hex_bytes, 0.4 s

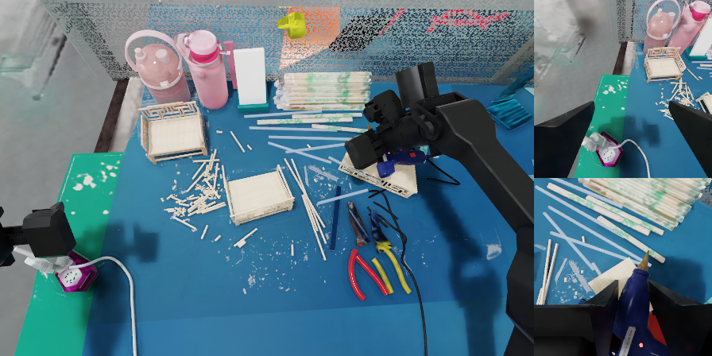R 231 622 332, -20 91 36, 88 0 48, 28. L -358 461 128, -7 69 72, 100 0 9, 86. Camera 720, 0 93 37, 100 0 0

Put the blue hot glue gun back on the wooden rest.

77084097B7FE7E8816FFF800800800800800800000
